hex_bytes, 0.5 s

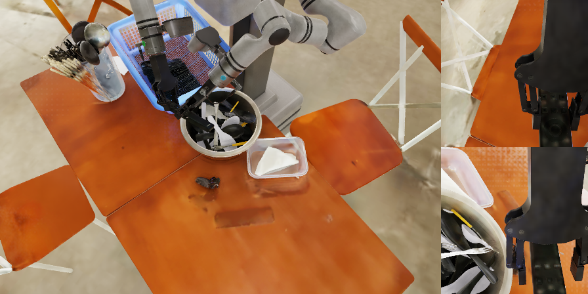R -139 692 485, 22 73 -65, -47 -51 -72, 34. L -96 688 458, -63 75 -17, 42 53 74, 54. Camera 916, 0 89 45, 100 0 0

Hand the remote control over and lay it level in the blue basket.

800800800800800800FFF7EB8076487F47FD9BD2A2
